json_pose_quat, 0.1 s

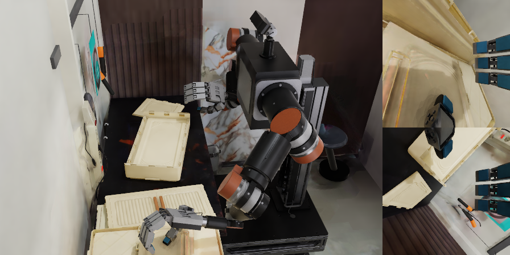R 284 -306 190, 72 -42 -55, -60 2 -80, 68, tips -100 -55 142, -119 -139 144, -91 -155 141, -64 -171 138. L 510 581 145, 38 45 -81, 66 48 58, 69, tips -101 58 140, -116 142 143, -88 157 142, -56 165 137. Camera 501 1559 1322, -9 -82 -56, -99 11 0
{"right": {"position": [0.284, -0.306, 0.190], "rotation": [0.176, -0.546, 0.691, -0.439], "gripper": 0.068, "thumb": [-0.100, -0.055, 0.142], "index": [-0.119, -0.139, 0.144], "middle": [-0.091, -0.155, 0.141], "ring": [-0.064, -0.171, 0.138]}, "left": {"position": [0.510, 0.581, 0.145], "rotation": [0.076, 0.410, 0.858, 0.301], "gripper": 0.069, "thumb": [-0.101, 0.058, 0.140], "index": [-0.116, 0.142, 0.143], "middle": [-0.088, 0.157, 0.142], "ring": [-0.056, 0.165, 0.137]}}

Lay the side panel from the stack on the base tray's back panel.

{"right": {"rotation": [0.176, -0.546, 0.691, -0.440], "gripper": 0.071, "thumb": [-0.099, -0.055, 0.142], "index": [-0.118, -0.139, 0.144], "ring": [-0.063, -0.171, 0.138]}, "left": {"position": [0.510, 0.580, 0.142], "gripper": 0.071, "thumb": [-0.100, 0.060, 0.138]}}
